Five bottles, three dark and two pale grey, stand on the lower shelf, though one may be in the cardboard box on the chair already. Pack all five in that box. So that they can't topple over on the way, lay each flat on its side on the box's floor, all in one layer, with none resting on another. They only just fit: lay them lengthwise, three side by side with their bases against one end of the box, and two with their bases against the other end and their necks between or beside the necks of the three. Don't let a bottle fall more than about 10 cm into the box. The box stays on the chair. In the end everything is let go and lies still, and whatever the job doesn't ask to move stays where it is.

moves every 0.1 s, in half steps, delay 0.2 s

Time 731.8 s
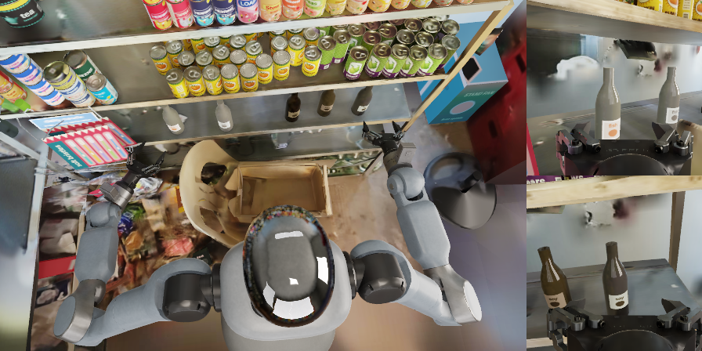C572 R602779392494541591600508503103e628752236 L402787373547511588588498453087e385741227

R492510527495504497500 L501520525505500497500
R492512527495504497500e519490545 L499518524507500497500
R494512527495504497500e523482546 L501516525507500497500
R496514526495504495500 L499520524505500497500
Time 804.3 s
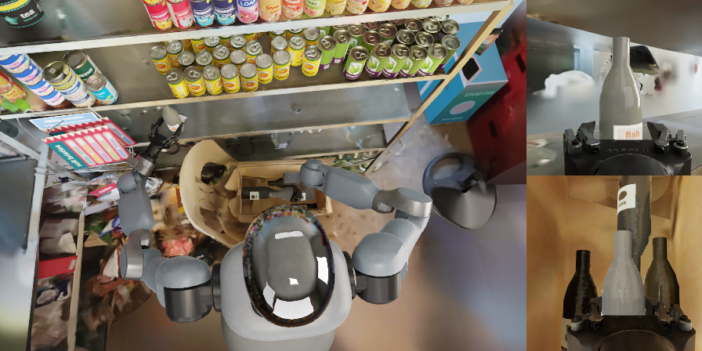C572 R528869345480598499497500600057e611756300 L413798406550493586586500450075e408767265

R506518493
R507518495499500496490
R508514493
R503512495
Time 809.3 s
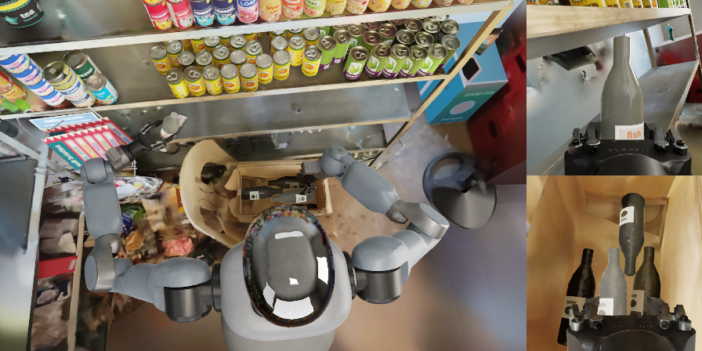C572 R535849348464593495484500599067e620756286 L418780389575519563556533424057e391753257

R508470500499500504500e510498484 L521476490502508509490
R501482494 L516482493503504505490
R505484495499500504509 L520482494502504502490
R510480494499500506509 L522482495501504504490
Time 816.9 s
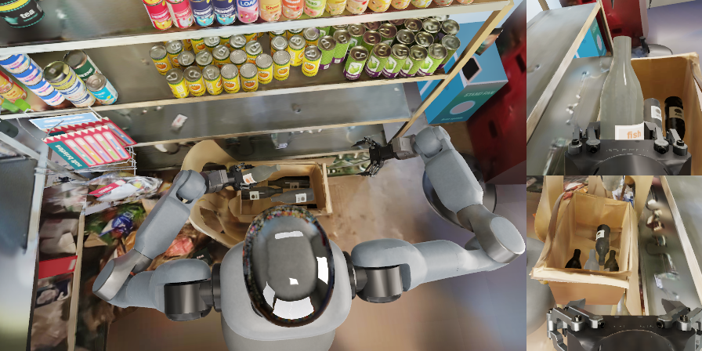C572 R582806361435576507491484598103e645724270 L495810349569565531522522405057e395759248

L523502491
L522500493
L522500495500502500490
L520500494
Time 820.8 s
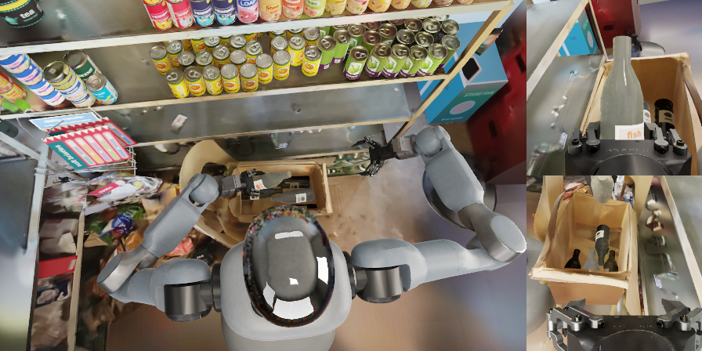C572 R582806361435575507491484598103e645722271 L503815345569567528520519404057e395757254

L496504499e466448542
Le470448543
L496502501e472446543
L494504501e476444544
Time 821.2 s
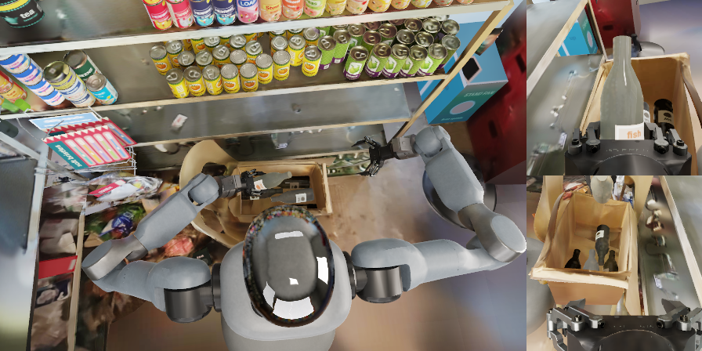C572 R582806361435575507491484598103e645722271 L504815345569567528520519404057e387746263

L494504501e480444545
L494504501e484444546
L493502503e488442546
L493502503e492442547
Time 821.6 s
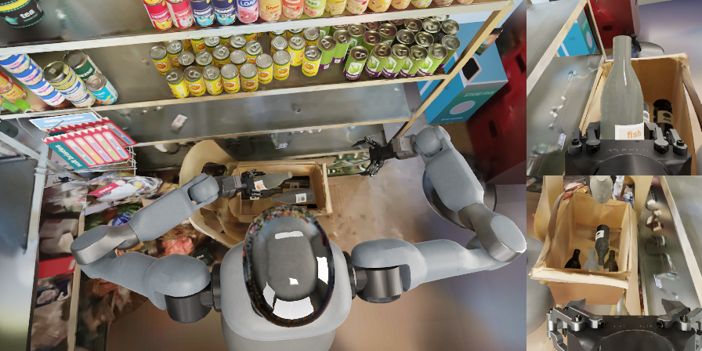C572 R582806361435575507491484598103e645722271 L504815345569567527520519404057e383735273

L493502503e494442548
L493502503e498444547
L495502503e502444548
Le508444549
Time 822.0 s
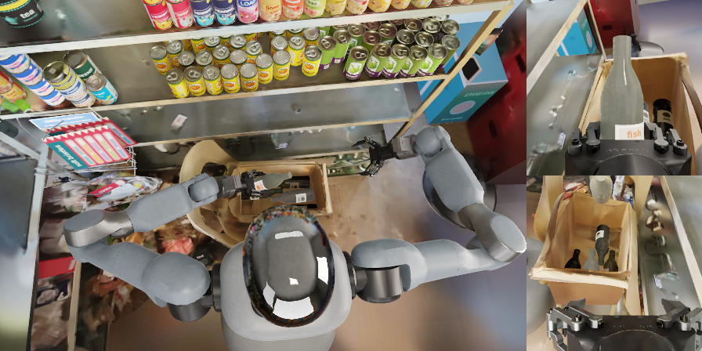C572 R582806361435575507491484598103e645722271 L503816345569567528520519404057e382725281

L496502501e507460534
L495500503
L497502503
hold
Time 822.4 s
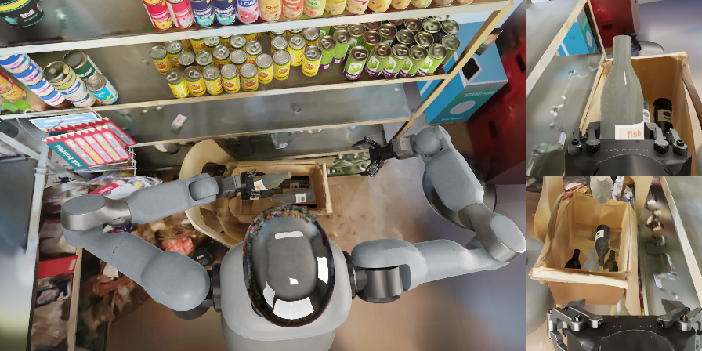C572 R582806361435575507491484598103e645722271 L503816345568568528520519404057e383717287

hold
L496502501
L496502501
L497502503
L497502503
L497502503
L497502503
L497502503
L498500502
hold
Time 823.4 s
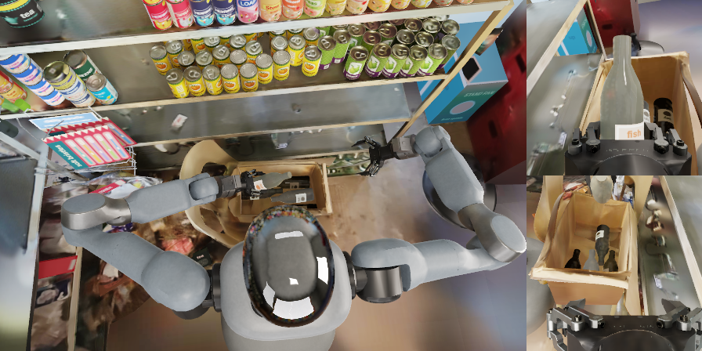C572 R582806361435575507491484598103e645722271 L503816345568568528519519404057e384717288

hold
L497512497497500503490
L495524495494502509490
L493532494494502511490
L495532497494502511490
L493534494493502513490
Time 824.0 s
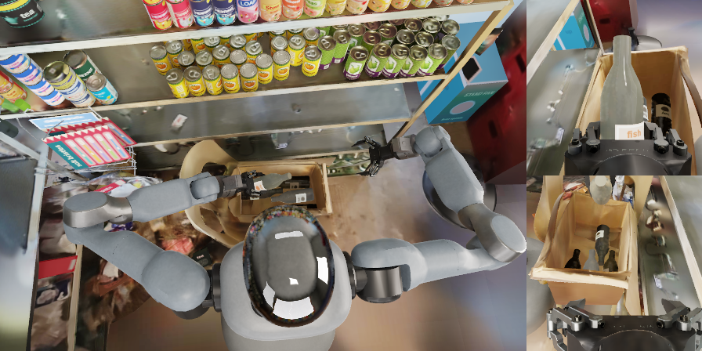C572 R582806361435575507491484598103e645722271 L502820344565572524518517403057e385717290

L495530495494504511490
L493528496494504511490
L490530498494502511490
L493530496494502511490
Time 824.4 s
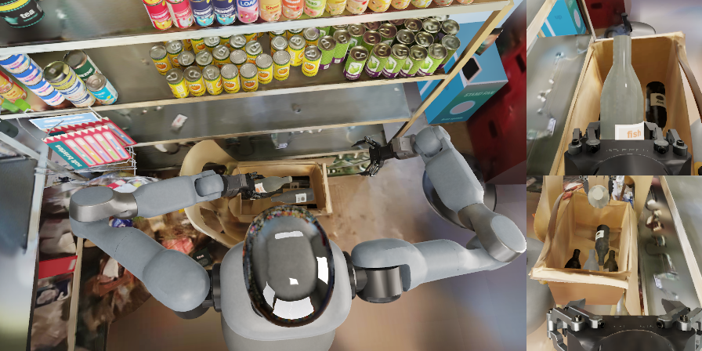C572 R582806361435575507491484598103e645722271 L502825343561577520514514402057e387718294

L493532494494502511490
L493532496494502511490
L491530496494502511490
L491530496494502511490
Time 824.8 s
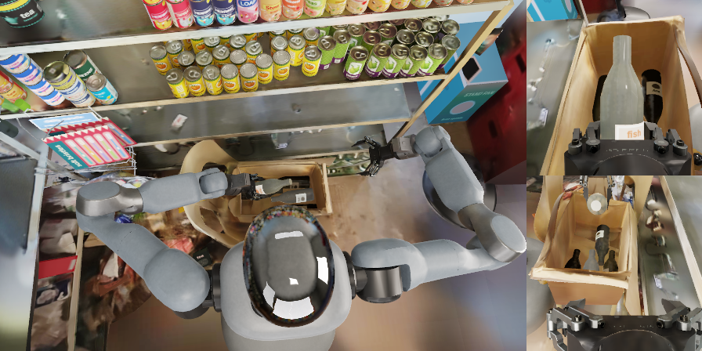C572 R582806361435575507491484598103e645722271 L501831342555582516512511401057e390719298

L493530496493504513490
L493532496493504513490
L493532496494502511490
L489532495494502511490
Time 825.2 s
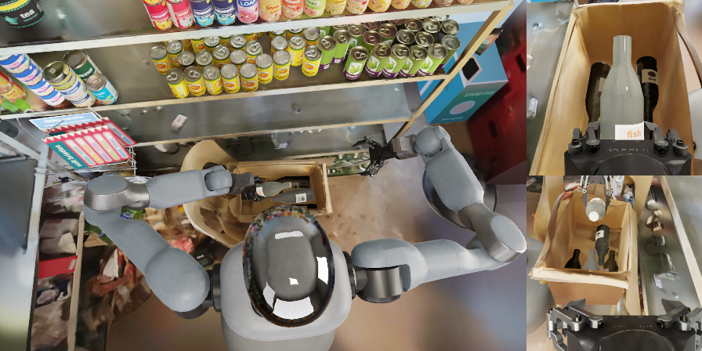C572 R582806361435575507491484598103e645722271 L500836341549586510508507401057e394720302

L489532494494502511490
L491532494493502513490e528494531
L491532494493502513490e532492534
L490530498495504513490
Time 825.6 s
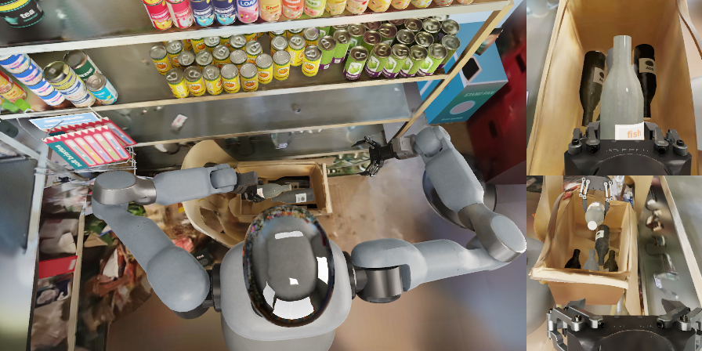C572 R582806361435575507491484598103e645722271 L499842340543590506507503400057e399721307

L488532499493502513490
L489532495494502511490
L489532495494502511490
L487534493493502513490e534492530
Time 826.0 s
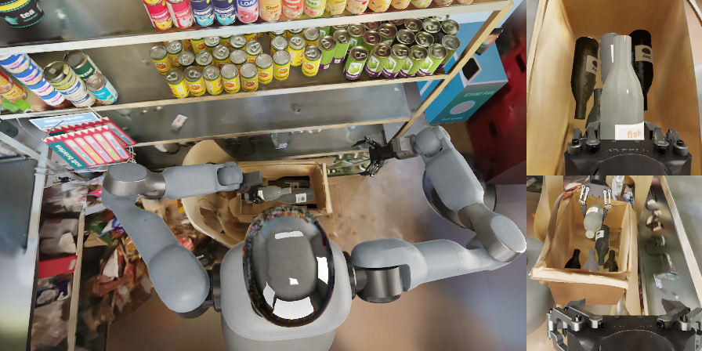C572 R582806361435575507491484598103e645722271 L499848340537593501504500400057e405721312

L489532494495500513490e540490533
L488530497497502512490
L484530499495502511490
L484532497495502513490
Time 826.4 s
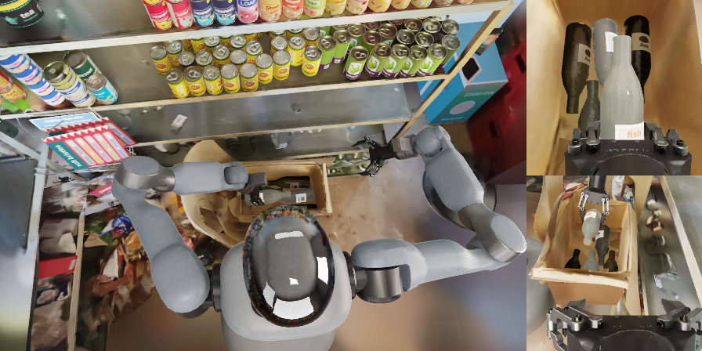C572 R582806361435575507491484598103e645722271 L498854338530596497503496400057e412721317

L487534493495500513490e543496526
L491524494496500509490e538488525
L486522499498502510490
L483526502499500512490
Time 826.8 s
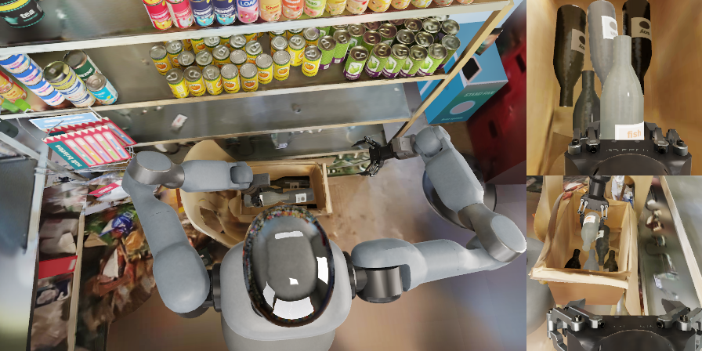C572 R582806361435575507491484598103e645722271 L496860337522597494502493400057e419722321

L485532495497500514490
L486532491495500511490e543498520
L485528495497500512490e543494520
L483520502500500510490
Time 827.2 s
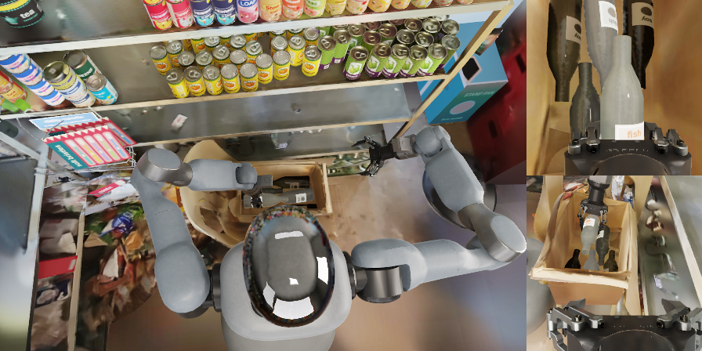C572 R582806361435575507491484598103e645722271 L495865335515599492502491400057e425722324

L485518501500500508490
L484522497498500508490
L487522493498500508490e532500511
L487520495498500508490e532496511
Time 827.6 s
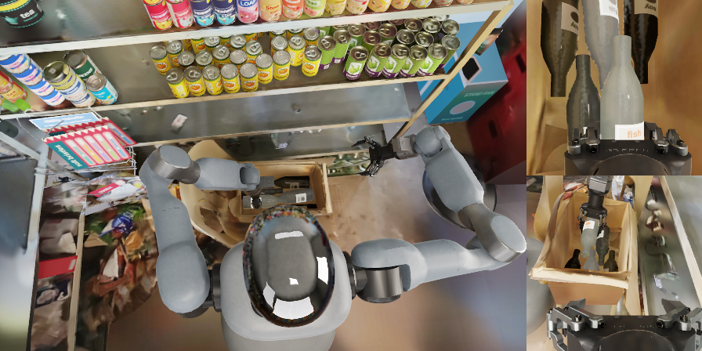C572 R582806361435575507491484598103e645722271 L494868336511599492502491400057e430722326

L487516501500500508490
L489514504501498506490
L490510498
L491510496499500504490e517498506
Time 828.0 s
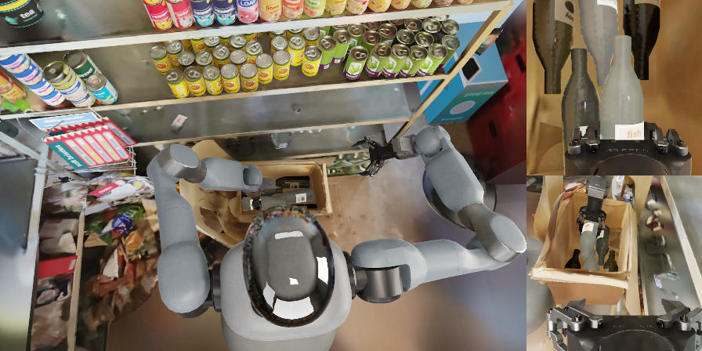C572 R582806361435575507491484598103e645722271 L493871335507599492503491400057e434723328

L490512498e521498507
L491510502499500506490
L489510504
L489512504501500504490
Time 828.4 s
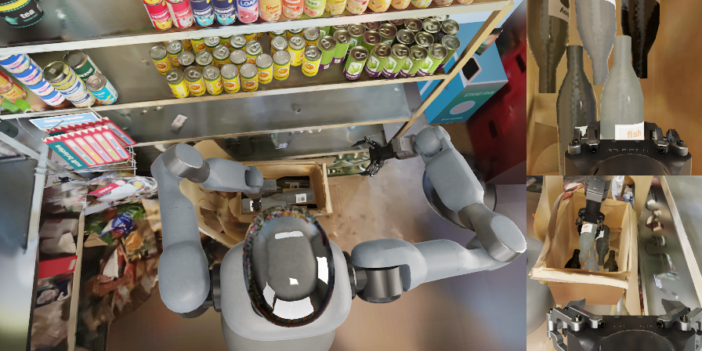C572 R582806361435575507491484598103e645722271 L492873334506599490503490401057e437724328

L489514504
L491512504501500506490
L492508507
L492508507
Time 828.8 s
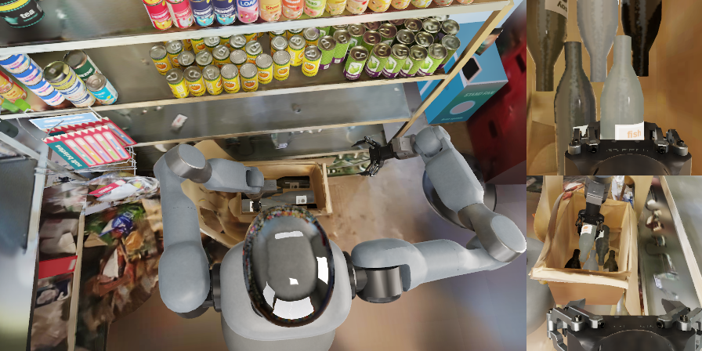C572 R582806361435575507491484598103e645722271 L492875334504599490503490401057e439725328

L492510507501500504490
L494512507501500506490
L494510507501500506490
L496506507502500502514
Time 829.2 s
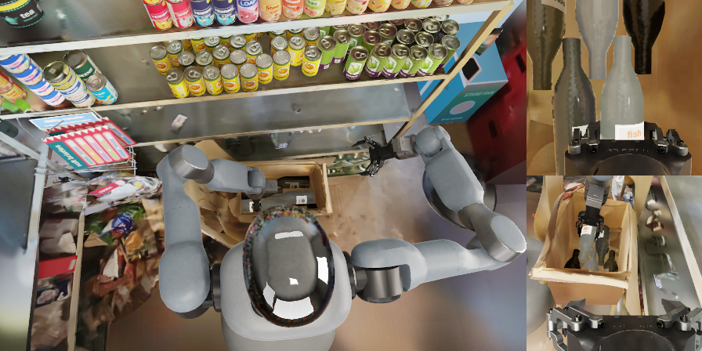C572 R582806361435575507491484598103e645722271 L491876334501599490503490401057e440726328

L497504505502500502511
L497502505502500502509
L495502505
L491502502
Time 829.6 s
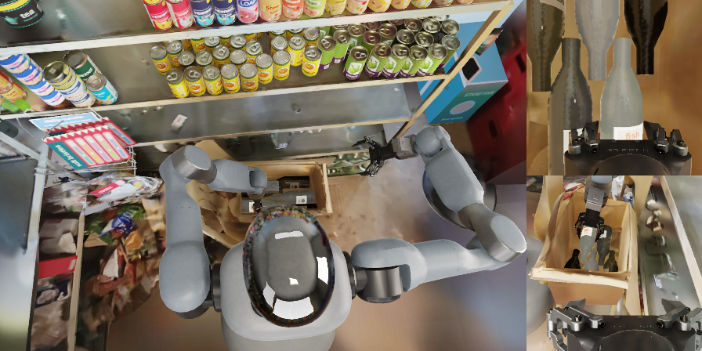C572 R582806361435575507491484598103e645722271 L492877334501600490503490401066e442726328

L491502502
L491502502
L491502502
L491502502
L493502503
L496502501
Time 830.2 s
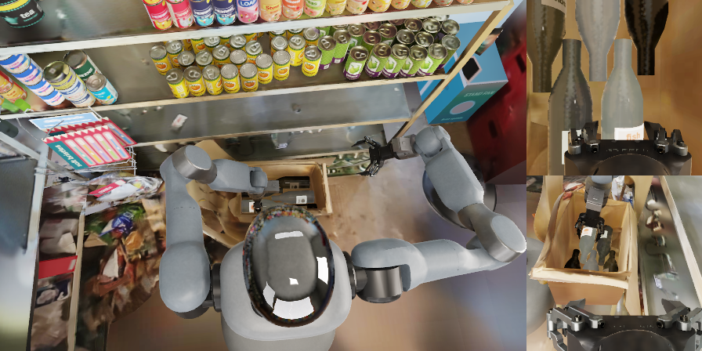C572 R582806361435575507491484598103e645722271 L491877334500600490503490401066e441726328

L496502501
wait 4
L498454508503500497500
L500408516504500491500
L508382520506500481500
L517384516508502473500
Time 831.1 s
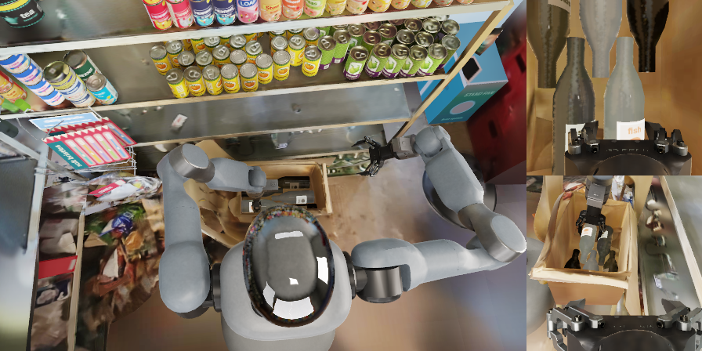C572 R582806361435575507491484598103e645722271 L490866339504600494504494400066e435717328

L516384510510504474500e435402490
L518382510511504476500e444402484
L516384503511504478515
L512386503511502480515
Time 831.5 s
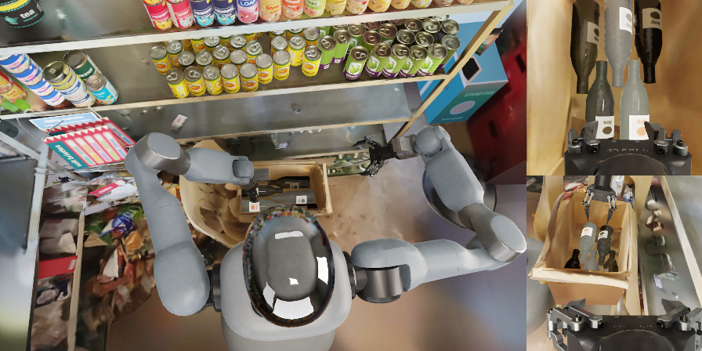C572 R582806361435575507491484598103e645722271 L493842344521598502502502400068e421699325

L516384503513502480532
L520382504515502479525
L518382502515502479517
L518382502515502479505e443438441
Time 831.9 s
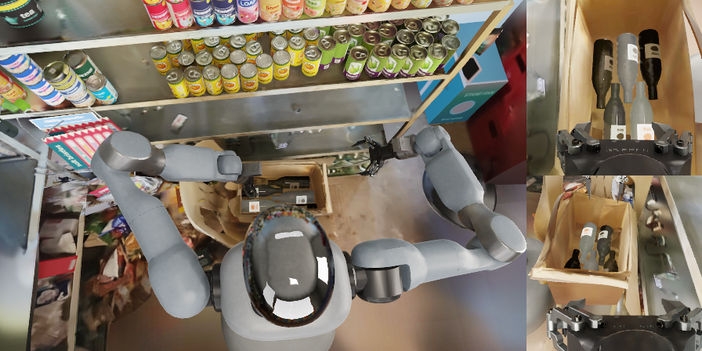C572 R582806361435575507491484598103e645722271 L494822347532594511502511401099e410686319

L515428499509502486500
L508478492
L503502488
L502500490
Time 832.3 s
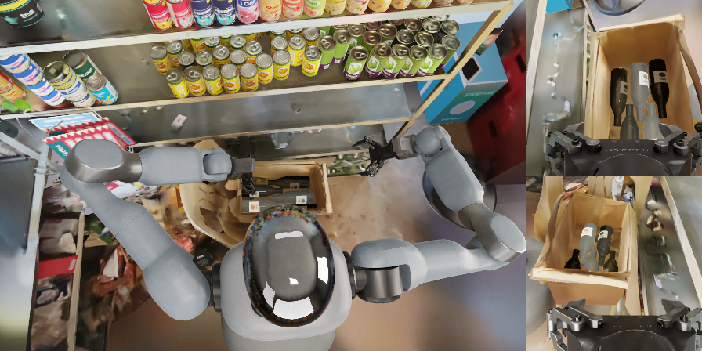C572 R582806361435575507491484598103e645722271 L496807348541589518503518402103e402678311

L502500490
L502500492
L504500493
L504500493
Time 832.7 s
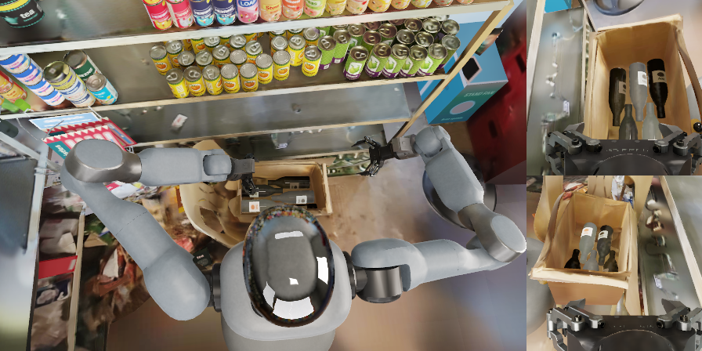C572 R582806361435575507491484598103e645722271 L496807348541589518503518402103e402678311

L504500493
L504500493
L504500493
L501500494
L501500496
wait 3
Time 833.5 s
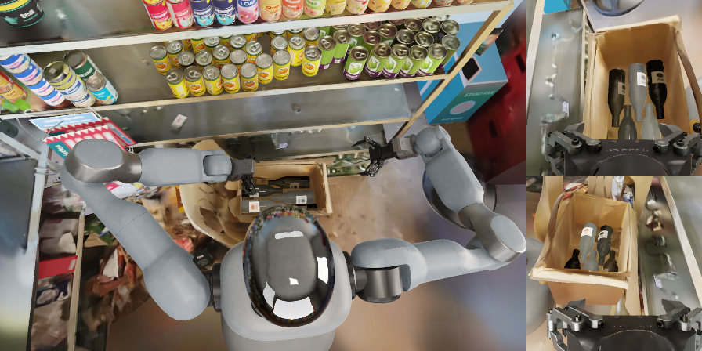C572 R582806361435575507491484598103e645722271 L496807347541589517503518402103e402678311

hold
hold
hold
hold
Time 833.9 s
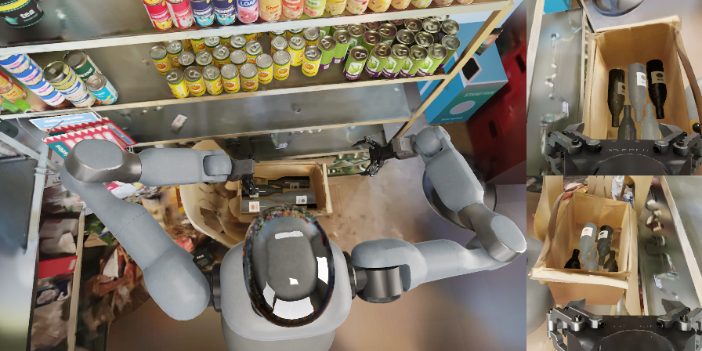C572 R582806361435575507491484598103e645722271 L496807347542589517503518402103e402678311

hold
hold
hold
hold
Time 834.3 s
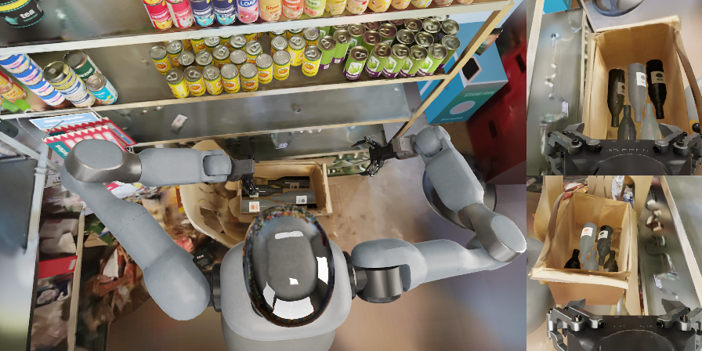C572 R582806361435575507491484598103e645722271 L496807347542589517503518402103e402678311

hold
hold
hold
hold
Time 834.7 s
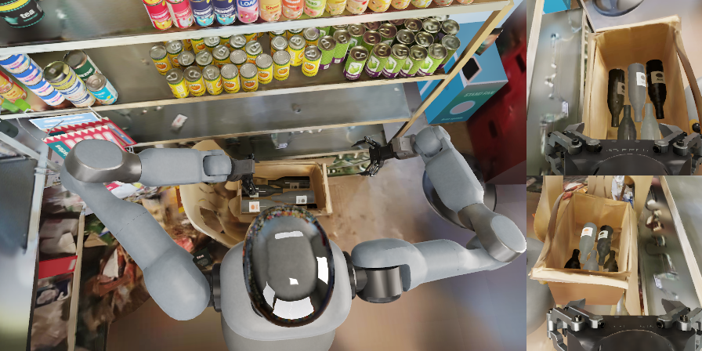C572 R582806361435575507491484598103e645722271 L496807347542589517503518402103e402678311

done
